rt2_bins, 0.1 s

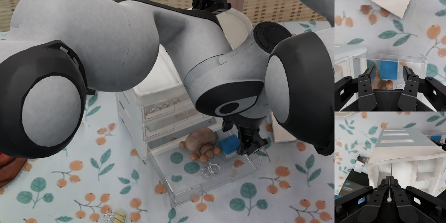R 663 -83 251, -15 34 -93, -92 -38 0, 2. L 506 -160 67, 14 7 -99, -89 -44 -16, 50. Camera -121 2 965, 61 -2 -79, -4 -100 0

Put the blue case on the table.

0 128 128 128 128 128 128 254 129 129 123 128 128 127 106
